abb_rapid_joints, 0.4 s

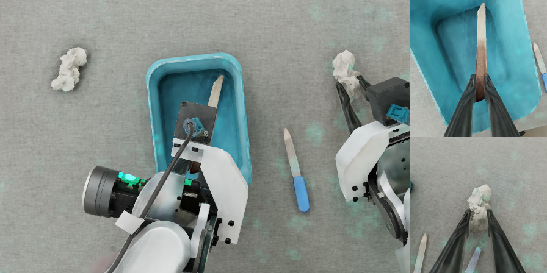R joints -24 -19 18 22 20 7 24, 349 -159 45, 75 25 -61, 33 -95 2, 17. L joints -31 -3 -39 19 -15 27 58, 290 -8 49, 47 -18 -87, -25 -97 6, 10. Camera 292 -12 707, 2 0 -100, -3 -100 0
T_ROB_R: MoveAbsJ [-23.6,-19.3,18.3,21.7,19.8,6.9,24.4], vmax, fine, tool0;
T_ROB_R: g_MoveTo 16.7;
T_ROB_L: MoveAbsJ [-30.6,-3.5,-39.3,18.5,-14.6,27.2,58.0], vmax, fine, tool0;
T_ROB_L: g_MoveTo 10.1;

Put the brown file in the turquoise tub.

T_ROB_R: MoveAbsJ [-30.4,-15.7,20.3,40.9,17.4,9.0,13.1], vmax, fine, tool0;
T_ROB_R: g_MoveTo 4.1;
T_ROB_L: MoveAbsJ [-30.6,-4.7,-38.6,23.8,-15.6,25.7,53.5], vmax, fine, tool0;
T_ROB_L: g_MoveTo 21.1;
